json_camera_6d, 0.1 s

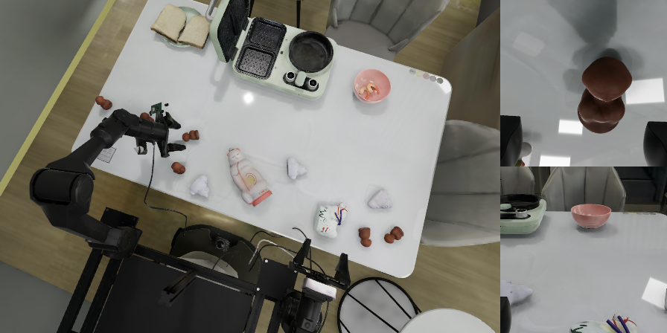R 203 228 730, 35 -89 30, 94 33 -11, 84. L -241 -101 918, 56 9 82, -20 -95 24, 61. Camera 944, 0 -21 -98
{"right": {"position": [0.203, 0.228, 0.730], "rotation": [-0.002, -0.325, -0.946, 0.938, 0.328, -0.114], "gripper": 0.084}, "left": {"position": [-0.241, -0.101, 0.918], "rotation": [-0.802, 0.301, 0.516, -0.201, -0.949, 0.241], "gripper": 0.061}}

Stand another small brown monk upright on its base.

{"right": {"position": [0.203, 0.228, 0.730], "rotation": [-0.002, -0.325, -0.946, 0.938, 0.328, -0.115], "gripper": 0.084}, "left": {"position": [-0.233, -0.120, 0.921], "rotation": [-0.798, 0.295, 0.526, -0.229, -0.955, 0.190], "gripper": 0.062}}
